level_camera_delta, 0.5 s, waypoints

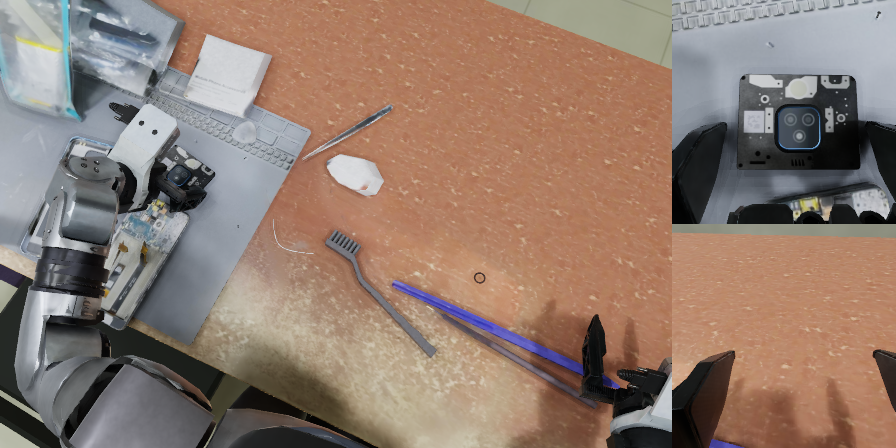R 316 642 89, 20 35 91, 97 5 -23, 81. L -205 717 300, 34 84 42, 80 -1 -60, 81. Camera 731, 0 95 31, 100 0 0

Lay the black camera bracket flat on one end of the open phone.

R500500500 L502506498499500500478
